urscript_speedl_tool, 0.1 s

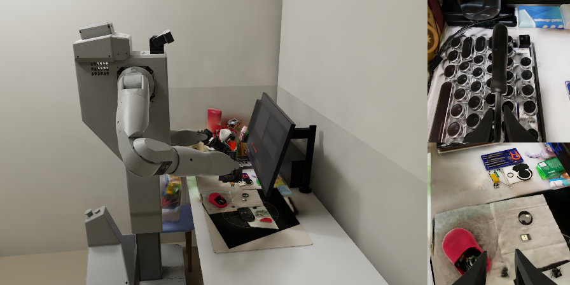R 82 740 1555, 10 61 78, 99 0 -12, 26. L 110 823 2015, 74 65 16, 18 3 -98, 11. Camera 893, 0 34 94, 100 0 0

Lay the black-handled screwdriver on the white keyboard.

speedl(in_tool([0.000, 0.000, 0.000, 0.00, 0.00, 0.00]), a=5) # right
rq_move(180) # right
speedl(in_tool([-0.004, -0.022, 0.007, 0.04, 0.00, 0.02]), a=5) # left
rq_move(255) # left
